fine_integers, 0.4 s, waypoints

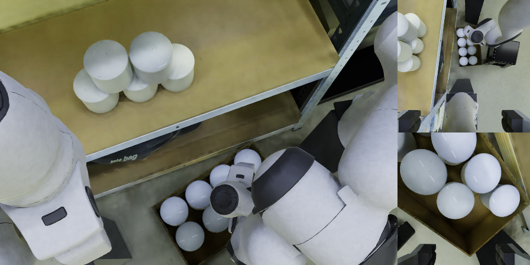R -23 -95 230, 3 -32 -95, 85 -49 20, 58. L 8 211 905, 2 1 -100, -99 -13 -2, 78. Camera -130 93 1409, 28 -10 -95, -34 -94 0
-2300,-9465,23044,24720,13842,-1849,5782,762,21086,90542,-23462,20532,-154,7787

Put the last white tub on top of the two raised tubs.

-4693,-12556,12766,28073,10813,-4007,5804,763,21085,90544,-23458,20526,-146,7800
